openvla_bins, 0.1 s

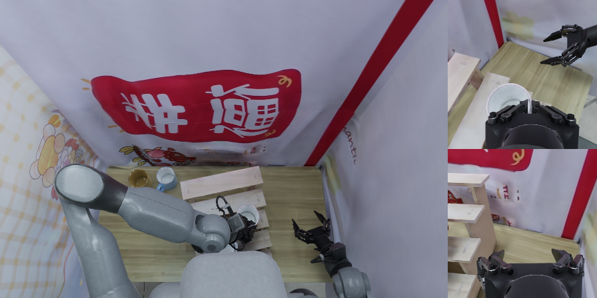R 296 248 1182, -26 -47 84, 94 -31 11, 89. L 106 260 1092, 50 10 86, 47 80 -36, 8. Camera 1397, -1 -41 -91

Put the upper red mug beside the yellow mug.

128 128 128 128 128 128 255 129 127 127 129 128 128 0
